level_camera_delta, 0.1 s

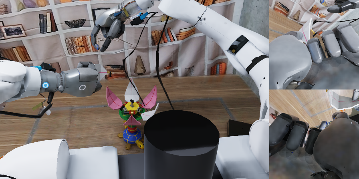R -124 347 714, -23 91 -36, 59 -16 -79, 22, tips -31 -156 225, -27 -183 226, -7 -148 128, 12 -151 122, 32 -151 116. L -155 424 635, -2 26 97, 100 4 1, 2, tips -34 161 224, -36 170 224, -12 147 136, 10 150 133, 29 151 125. Camera 813, 0 59 81, 100 0 0

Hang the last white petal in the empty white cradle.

R500500500500500500502i500500500 L470502502491494496498t500500500i500500500r500500500
